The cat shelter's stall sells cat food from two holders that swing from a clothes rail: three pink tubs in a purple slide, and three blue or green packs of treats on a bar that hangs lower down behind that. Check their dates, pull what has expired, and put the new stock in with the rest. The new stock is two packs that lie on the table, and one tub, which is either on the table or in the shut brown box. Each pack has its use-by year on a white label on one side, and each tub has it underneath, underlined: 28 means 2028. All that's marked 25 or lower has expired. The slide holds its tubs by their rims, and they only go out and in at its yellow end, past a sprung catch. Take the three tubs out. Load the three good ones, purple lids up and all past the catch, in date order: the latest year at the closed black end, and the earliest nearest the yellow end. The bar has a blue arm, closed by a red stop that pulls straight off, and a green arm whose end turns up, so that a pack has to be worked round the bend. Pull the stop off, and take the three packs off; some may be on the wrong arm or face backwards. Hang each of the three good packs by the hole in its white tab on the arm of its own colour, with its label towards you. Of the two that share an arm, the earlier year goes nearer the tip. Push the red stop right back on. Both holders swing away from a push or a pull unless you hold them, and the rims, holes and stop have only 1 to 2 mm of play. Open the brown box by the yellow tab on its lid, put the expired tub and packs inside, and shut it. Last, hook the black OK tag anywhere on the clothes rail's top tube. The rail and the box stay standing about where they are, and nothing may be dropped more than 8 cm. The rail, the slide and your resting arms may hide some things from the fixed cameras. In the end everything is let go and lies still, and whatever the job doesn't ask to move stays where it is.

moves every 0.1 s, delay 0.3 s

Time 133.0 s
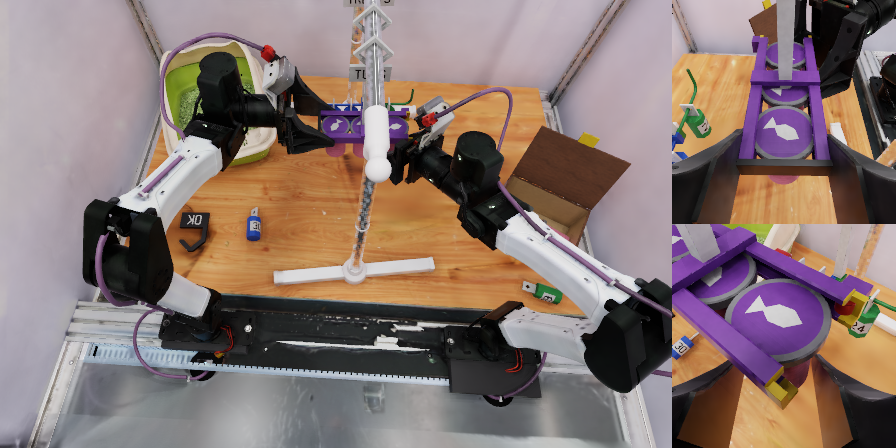C563 R521663374434513574575501566052 L498650373600499500500499400064

R505503490500498499500
R514504480500494499500 L500500500500500500524
R522506471499491498500 L500500500500500500524
R535510480500488497484 L500500500500500500521
R541514492500485495484
R538518519500487494483 L500498501
R529519536500488494493 L500498501
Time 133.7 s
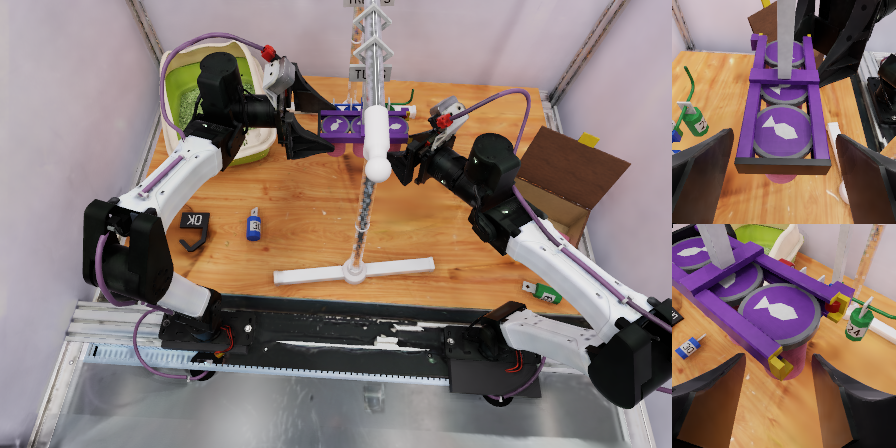C563 R528657370431507572572501569048 L498650373600500500500496400086

R511517556500488495495 L498498501
R500506571505489497500 L496498500502499500500
R497509575506490498500 L485498501503497500500
R500514574507492498500 L474497502504494500500
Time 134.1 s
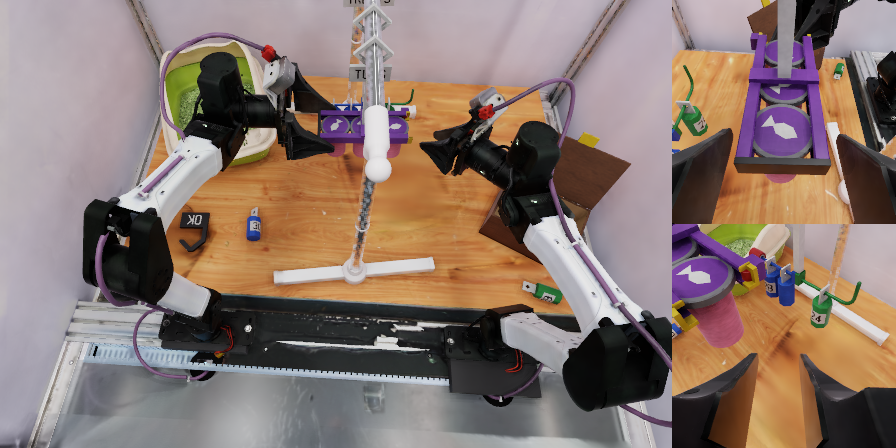C563 R542662382429512569570501572031 L498650373600500500500496400086

R503515554505495498500 L460499502513490501491
R503513535504497498500 L451500501523487502491
R501505514504498499500 L450508502537484505461
R499498504504498499500 L452515505547481509467
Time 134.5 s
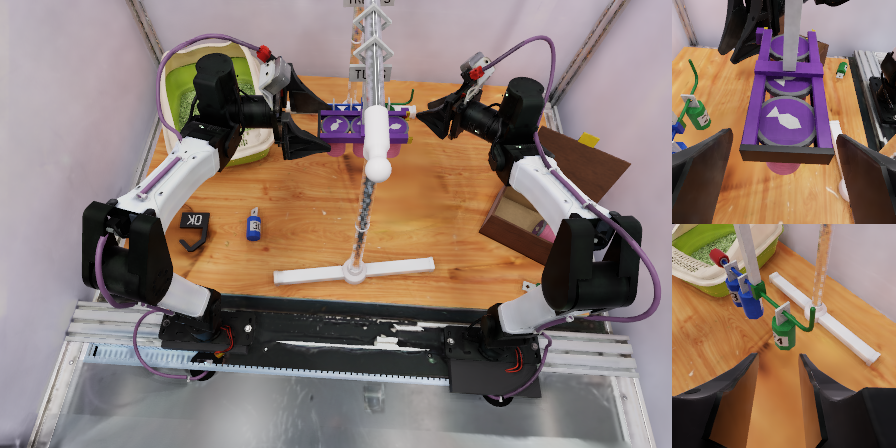C563 R543669407424513564565501576030 L493651374600500506506497400085

R500498502503498499500 L465519524552479513475
L476517543556476515500
L488514560556475518500
R501504501 L493515567555473519500
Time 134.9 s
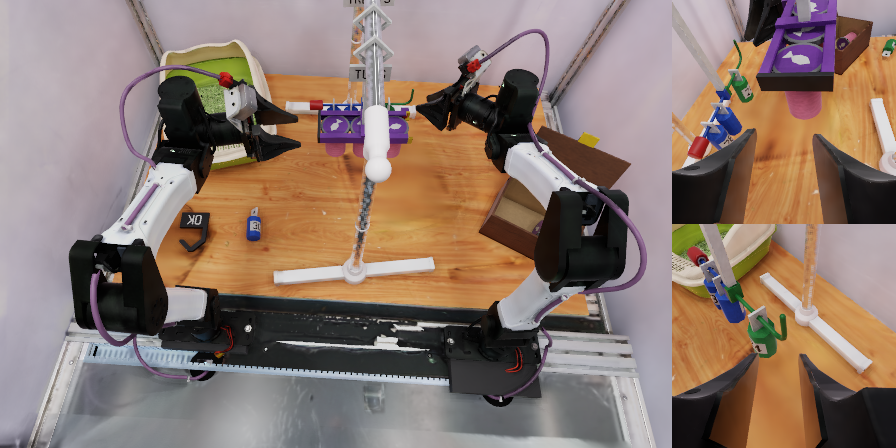C563 R543670410423512563564500577030 L478657375597501523522528406045

R501505501 L497512563553473521500
R500503500 L496508558553473523500
L494504550552472525500
L493501545551472526500
